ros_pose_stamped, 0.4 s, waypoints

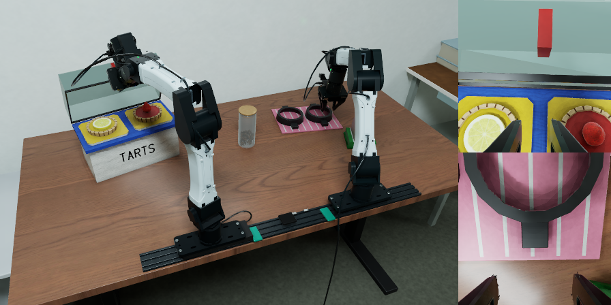R 436 -385 94, 17 -3 -99, -18 -98 0, 48. L 457 397 340, 83 19 -53, 21 -98 -1, 22. Camera -728 453 922, 75 -27 -61, -33 -94 0
right_pose: {position: {x: 0.4355, y: -0.3848, z: 0.0936}, orientation: {x: 0.992, y: -0.092, z: 0.085, w: 0.009}}
right_gripper: {position: 0.0483}
left_pose: {position: {x: 0.4572, y: 0.3967, z: 0.3402}, orientation: {x: -0.869, y: -0.091, z: -0.484, w: 0.057}}
left_gripper: {position: 0.0224}

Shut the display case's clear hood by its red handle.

right_pose: {position: {x: 0.4355, y: -0.3848, z: 0.0936}, orientation: {x: 0.992, y: -0.093, z: 0.085, w: 0.009}}
left_pose: {position: {x: 0.5084, y: 0.4063, z: 0.3563}, orientation: {x: -0.884, y: -0.094, z: -0.455, w: 0.053}}
left_gripper: {position: 0.0378}
